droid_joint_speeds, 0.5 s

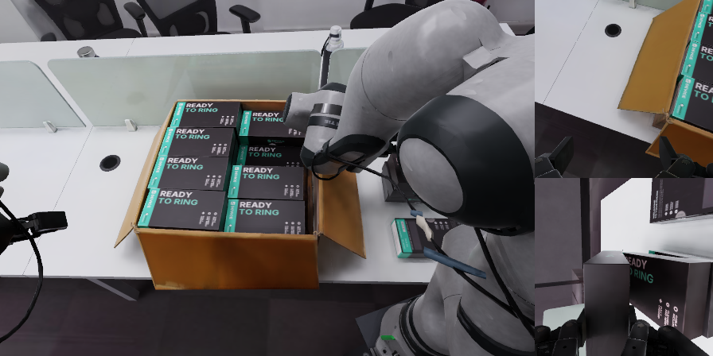R joints 60 10 -52 -137 -50 101 -127, 387 -470 218, -29 -86 -43, 14 41 -90, 41. L joints 7 -63 3 -164 -2 128 11, 351 351 377, 47 -1 -88, -2 -100 0, 89. Camera 1 2 859, 54 -12 -83, -31 -95 -6

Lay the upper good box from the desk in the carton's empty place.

[0.05, -0.27, -0.01, 0.04, -0.11, -0.27, -0.05, 0.99, 0.00, 0.00, 0.00, 0.00, 0.00, 0.00, 0.00, 0.00]
